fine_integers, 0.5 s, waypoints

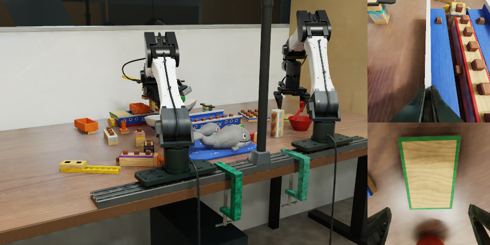R 360 -460 50, 0 0 -100, -44 -90 0, 88. L 490 -37 49, 4 -80 -60, -100 -5 -1, 7. Camera -784 651 379, 86 -46 -24, -47 -88 0
36037,-46020,5050,-30610,7041,31,8757,48994,-3710,4859,17076,-16370,8646,742

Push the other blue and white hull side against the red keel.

36028,-45986,5059,-30640,6954,-31,8716,48610,-3726,4713,17141,-16318,8429,0
